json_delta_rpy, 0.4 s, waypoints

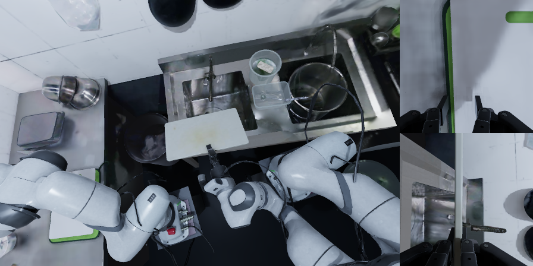R 199 8 144, 95 4 -31, 32 -8 95, 11. L 231 901 40, -2 -11 -99, -22 -97 11, 41. Camera 18 3 1024, 29 2 -96, -32 -94 -12

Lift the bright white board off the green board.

{"right": {"position": {"x": 12.4, "y": 1.2, "z": 72.1}, "rotation": {"roll": -2.0, "pitch": 1.6, "yaw": -2.1}, "grip": 0.00}, "left": {"position": {"x": -1.6, "y": 3.1, "z": -7.9}, "rotation": {"roll": -0.2, "pitch": -0.1, "yaw": 0.5}}}
